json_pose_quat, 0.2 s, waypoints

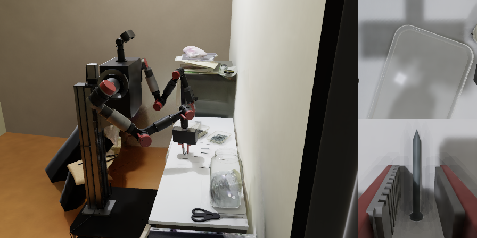R 380 -47 17, 3 18 -98, 98 -19 0, 20. L 401 412 139, 33 1 -94, 2 -100 0, 70. Camera 517 -1775 859, -10 93 -34, 99 10 0
{"right": {"position": [0.380, -0.047, 0.017], "rotation": [0.059, -0.769, -0.632, -0.069], "gripper": 0.020}, "left": {"position": [0.401, 0.412, 0.139], "rotation": [0.004, -0.986, -0.008, -0.169], "gripper": 0.070}}

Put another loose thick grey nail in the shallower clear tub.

{"right": {"rotation": [0.059, -0.772, -0.629, -0.069], "gripper": 0.000}, "left": {"position": [0.402, 0.412, 0.139]}}
